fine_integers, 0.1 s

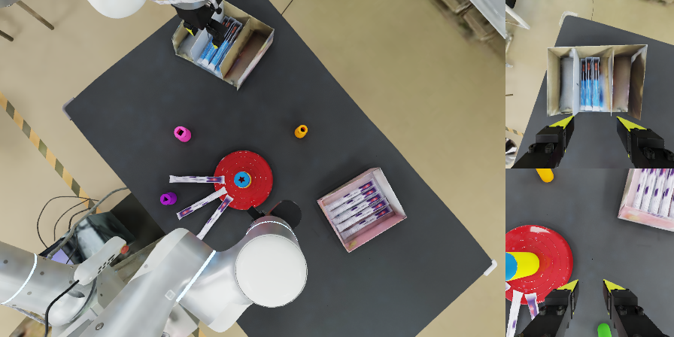R 568 -114 83, 7 1 -100, 9 -100 0, 34. L 745 349 153, 0 0 -100, 33 -94 0, 59. Camera 601 -7 845, 3 4 -100, 77 -64 0
56753,-11450,8295,-31304,-1358,-1150,3443,74507,34903,15267,30951,5241,15,5926

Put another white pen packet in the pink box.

53471,-9139,7897,-31304,-1904,-1445,3531,74511,34883,15267,30953,5246,12,6005
